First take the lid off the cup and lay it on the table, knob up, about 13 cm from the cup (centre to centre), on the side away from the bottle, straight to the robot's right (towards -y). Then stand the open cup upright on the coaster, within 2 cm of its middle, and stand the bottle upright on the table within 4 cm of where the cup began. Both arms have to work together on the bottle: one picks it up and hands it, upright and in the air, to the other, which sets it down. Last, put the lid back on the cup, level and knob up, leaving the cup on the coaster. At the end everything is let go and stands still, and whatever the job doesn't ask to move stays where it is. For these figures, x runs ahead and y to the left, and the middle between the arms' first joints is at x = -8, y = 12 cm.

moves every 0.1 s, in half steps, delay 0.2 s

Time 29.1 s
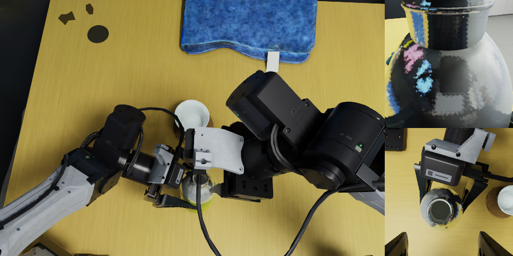C569 R509639284448585501502500600057 L507670283592526471470497405065

R501504502
R501504502
hold
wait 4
R491520496
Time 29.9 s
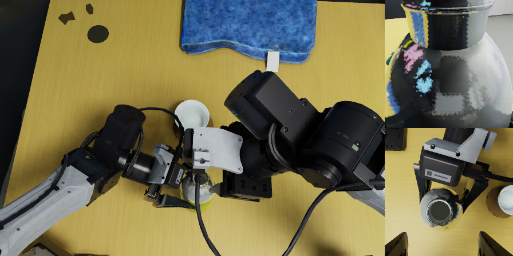C569 R509640284448586501502500600057 L507670283592526471470497405065

R480542492
R471554492
R468546498
R469522509506504508500
R472514512506504508500
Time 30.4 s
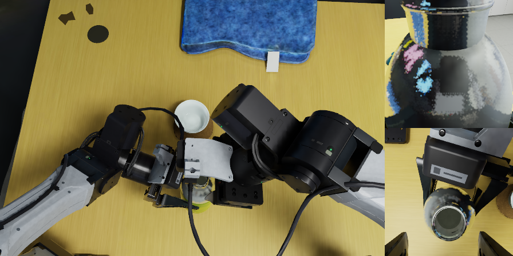C569 R507649281452588497500504600057 L507670283592526471470497405065

R481504512505504506500
R488502508504504504500
R492500506
R496502504
